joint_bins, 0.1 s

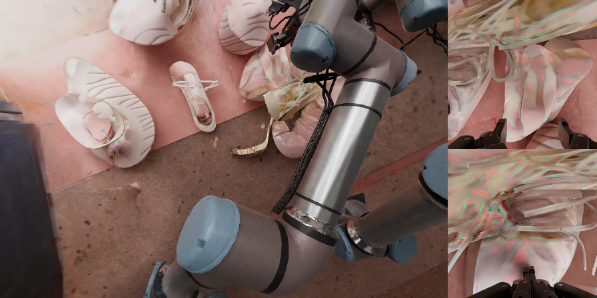R joints 77 -40 62 -95 -71 -17, 746 -275 134, -18 37 -91, 0 93 38, 0. L joints 51 -35 41 -96 -92 -43, 729 -107 215, 0 -3 -100, -7 100 -3, 64. Camera 547 210 795, -15 -9 -98, -25 -96 12

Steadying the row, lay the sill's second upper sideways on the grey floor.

128 128 128 128 128 128 0 128 128 130 127 128 128 187
